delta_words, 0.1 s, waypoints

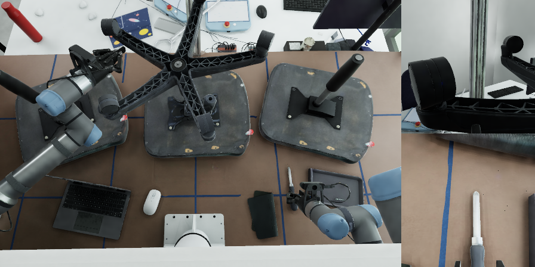R 418 1080 87, 0 91 42, 100 0 0, 44. L -285 706 558, 56 22 80, 82 0 -57, 0. Camera 1131, 0 95 32, 100 0 0

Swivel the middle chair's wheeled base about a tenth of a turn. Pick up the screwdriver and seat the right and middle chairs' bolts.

R down 32 away 16 tipaway 0 close 1 L right 10 away 18 tipnear 1
